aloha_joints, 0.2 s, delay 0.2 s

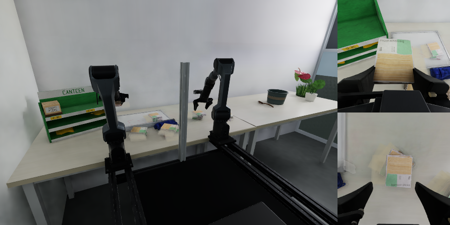R joints -18 92 -48 15 35 -33, 313 -368 97, 31 3 -95, 4 -100 -2, 99. L joints -6 69 -40 -4 23 -1, 317 261 203, 66 -6 -75, -9 -100 0, 70. Camera -714 328 519, 86 -36 -36, -38 -93 1
[-0.104, 1.212, -0.701, -0.062, 0.408, -0.022, 0.70, -0.313, 1.603, -0.831, 0.255, 0.610, -0.576, 0.99]

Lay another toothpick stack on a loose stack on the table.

[-0.039, 1.281, -0.743, 0.570, 0.406, -0.851, 0.59, -0.327, 1.630, -0.844, 0.229, 0.589, -0.540, 1.00]
